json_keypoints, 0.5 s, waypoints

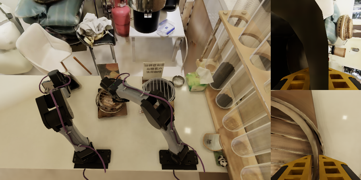R 329 76 56, 35 -8 -93, -2 -100 8, 6. L 448 484 108, 74 49 -46, 42 19 89, 10. Camera -126 -25 905, 52 3 -86, 1 -100 -2
{"right": {"points": [287.0, 85.9, 167.5, 329.5, 88.8, 54.6, 328.9, 63.1, 56.7]}, "left": {"points": [359.8, 424.4, 163.6, 454.7, 486.7, 121.9, 441.9, 480.8, 95.0]}}

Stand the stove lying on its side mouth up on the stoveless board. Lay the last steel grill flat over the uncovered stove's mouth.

{"right": {"points": [248.5, 66.6, 238.1, 289.9, 66.3, 125.0, 289.4, 46.4, 126.7]}, "left": {"points": [387.6, 435.7, 239.3, 472.0, 492.9, 175.3, 461.0, 487.8, 159.3]}}
